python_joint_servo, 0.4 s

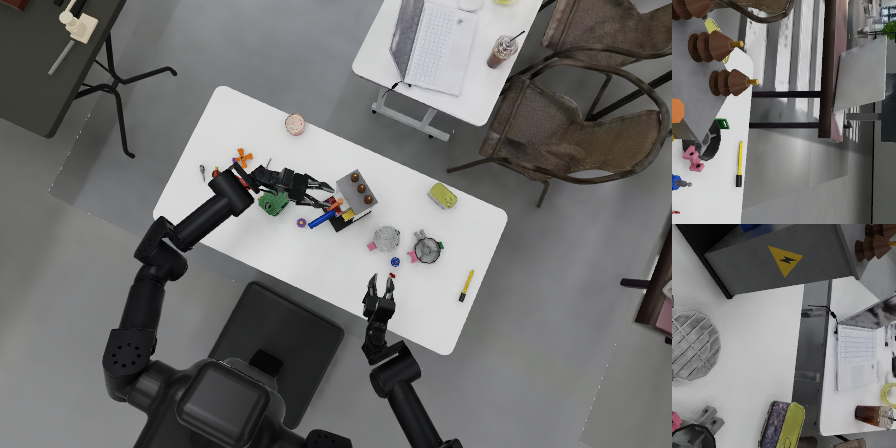R joints -23 -78 58 -132 -78 7 -39, 432 -227 205, 81 20 -55, 23 -97 -1, 35. L joints -45 28 -45 -69 34 9 -55, 580 31 261, 20 -94 -26, -98 -20 0, 37. Camera 423 -72 1383, 9 4 -100, 45 -89 0
right.servo_j([-0.410, -1.355, 1.020, -2.302, -1.366, 0.120, -0.683])
right.gripper.move(0.035)
left.servo_j([-0.789, 0.493, -0.778, -1.199, 0.595, 0.162, -0.965])
left.gripper.move(0.037)

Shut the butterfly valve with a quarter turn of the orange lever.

left.servo_j([-0.807, 0.448, -0.791, -1.157, 0.579, 0.160, -0.957])
